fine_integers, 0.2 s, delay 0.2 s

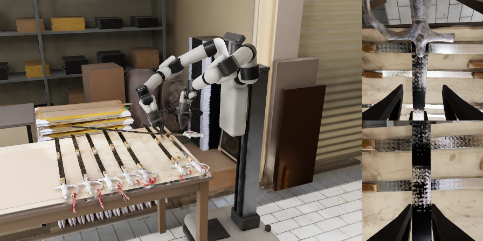R 409 -11 105, -33 0 -94, 4 100 -2, 23. L 299 -3 127, 19 0 -98, 0 100 0, 46. Camera 934 1689 819, -33 -88 -34, -94 35 0
40936,-1064,10476,-573,-27996,145,2302,29879,-256,12709,59,29466,7,4555

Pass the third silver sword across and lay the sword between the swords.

41299,-605,11546,-186,-28095,81,56,29729,-268,12052,213,29466,-39,4542
